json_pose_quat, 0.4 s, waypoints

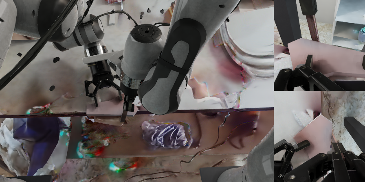R 312 -7 87, 1 14 -99, -100 6 0, 5. L 357 56 20, -88 -23 -43, -25 97 0, 88. Camera -108 0 833, 54 -5 -84, -5 -100 3
{"right": {"position": [0.312, -0.007, 0.087], "rotation": [0.051, -0.683, 0.727, 0.049], "gripper": 0.005}, "left": {"position": [0.357, 0.056, 0.020], "rotation": [0.531, 0.106, -0.838, 0.068], "gripper": 0.088}}

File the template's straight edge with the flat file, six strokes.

{"right": {"position": [0.322, 0.061, 0.083], "rotation": [0.049, -0.683, 0.727, 0.050], "gripper": 0.000}, "left": {"position": [0.357, 0.056, -0.010], "rotation": [0.519, 0.114, -0.844, 0.067], "gripper": 0.089}}
